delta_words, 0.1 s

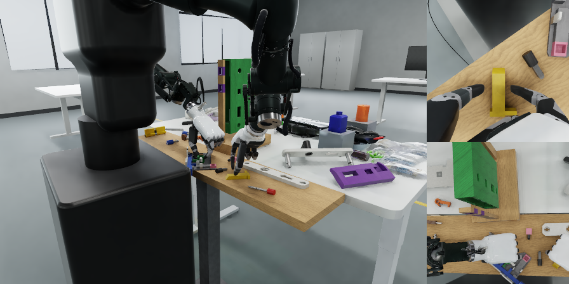R 55 317 736, -25 97 -3, -12 0 99, 34, tips -3 109 204, -4 163 211, -13 120 143, -34 125 145, -52 130 146. L -45 320 856, -17 96 -23, 76 -2 -65, 23, tips 11 114 206, 12 158 210, 20 120 144, 41 126 145, 59 131 145. Camera 348, 0 30 95, 100 1 0

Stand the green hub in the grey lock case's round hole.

R right 0 tipaway 0 open 5t500501500i500499500 L down 3 tipaway 0 close 23t500500500
